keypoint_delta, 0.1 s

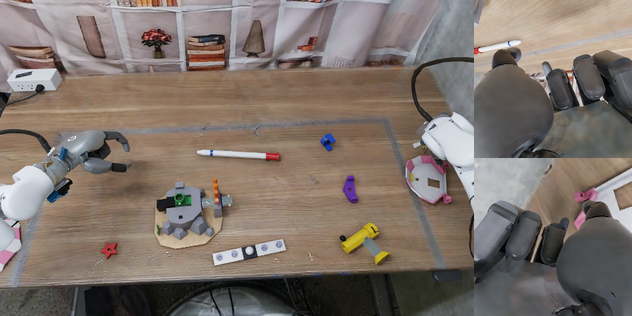R 564 812 571, 68 71 -18, -17 -8 -98, 30, tips -48 -144 233, -47 -183 233, -14 -138 140, 5 -143 133, 21 -150 124. L -281 740 511, 49 86 13, -26 0 97, 39, tips -68 144 222, -67 192 221, -32 150 130, -10 154 129, 2 168 110. Camera 875, 0 82 57, 100 0 0

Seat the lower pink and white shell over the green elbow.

R504506502503500503500499494i500500500 L500500500499500504501500496t500501500i500500500m500500500
